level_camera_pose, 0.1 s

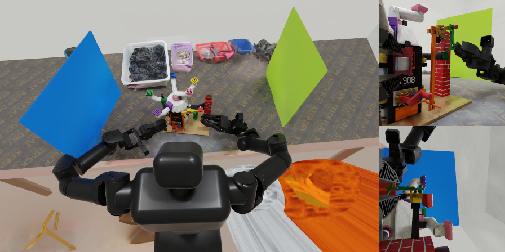R 65 1002 610, -94 -32 9, 10 1 100, 17. L -155 1051 611, 87 1 50, -1 100 -1, 30. Camera 1178, -1 87 49, 100 1 0
R516750403406468509510501600017 L461763403587501550499600499030

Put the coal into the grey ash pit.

R516750403406468509510501600018 L460763402587501549500600499030
